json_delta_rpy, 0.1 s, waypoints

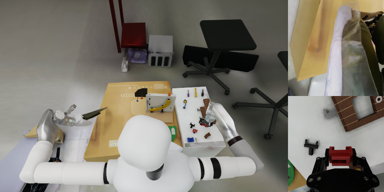R 380 -413 65, 16 -5 -99, -39 -92 -2, 43. L 384 417 113, 19 -48 -86, 19 -84 51, 70. Camera -160 33 1250, 56 -1 -83, -4 -100 -1

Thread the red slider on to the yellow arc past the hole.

{"right": {"position": {"x": 11.1, "y": 27.8, "z": 16.9}, "rotation": {"roll": -3.9, "pitch": -7.7, "yaw": 3.7}, "grip": 0.00}, "left": {"position": {"x": 0.3, "y": 0.5, "z": 0.2}}}
